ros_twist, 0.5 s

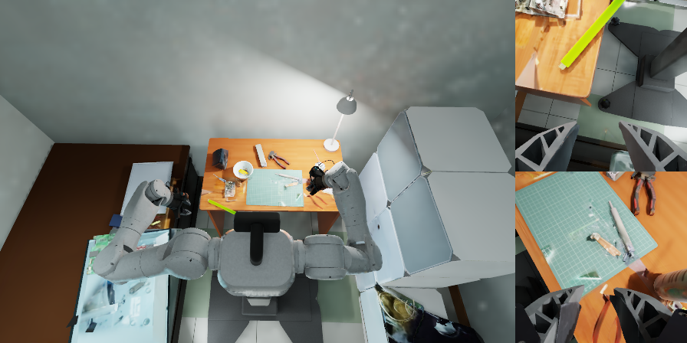R 409 -239 135, 27 39 -88, 82 -58 0, 31. L 304 353 73, 8 -38 -92, -98 -21 0, 38. Camera -180 -24 1301, 50 3 -87, 3 -100 -2

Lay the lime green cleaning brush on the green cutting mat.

right_twist: {linear: {x: 0.000, y: 0.000, z: 0.000}, angular: {x: 0.00, y: 0.00, z: 0.00}}
right_gripper: {position: 0.032}
left_twist: {linear: {x: 0.066, y: -0.219, z: -0.030}, angular: {x: 0.33, y: -0.03, z: -1.08}}
left_gripper: {position: 0.032}
